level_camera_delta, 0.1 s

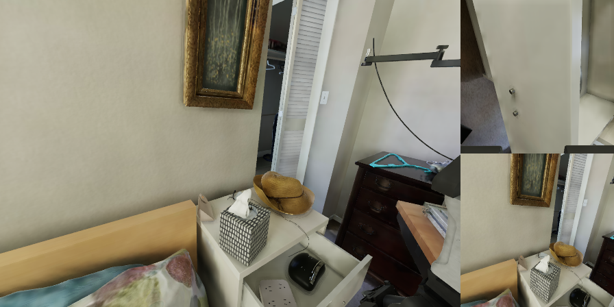R 404 519 352, -29 73 62, -31 -68 66, 12. Camera 482, 1 33 94, 100 -5 0

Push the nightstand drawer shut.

R485520501500499506499
